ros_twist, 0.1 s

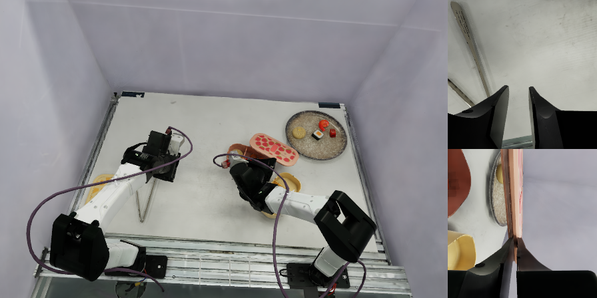R 354 -142 150, 91 -31 -27, 24 -13 96, 5. L 291 224 121, 48 -13 -87, -26 -96 0, 25. Camera -123 32 950, 54 0 -84, 5 -100 3

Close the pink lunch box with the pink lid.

right_twist: {linear: {x: 0.003, y: 0.059, z: -0.036}, angular: {x: -0.02, y: 0.07, z: 0.24}}
right_gripper: {position: 0.000}
left_twist: {linear: {x: 0.000, y: 0.000, z: 0.000}, angular: {x: 0.00, y: 0.00, z: 0.00}}
left_gripper: {position: 0.026}
